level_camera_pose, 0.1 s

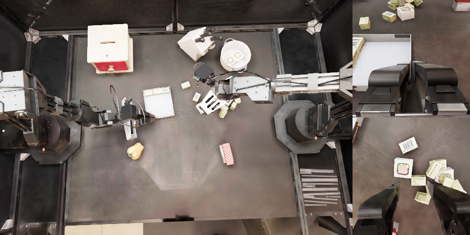R 127 840 248, -17 98 11, 73 5 68, 41. L -88 890 196, 89 43 14, 15 -1 -99, 1. Camera 917, 0 98 22, 100 0 0
R532710312483598511573505568041 L478722299589543514515499401001

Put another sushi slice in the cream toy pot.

R529711311481597514576506564040 L478722299589542514515499401000
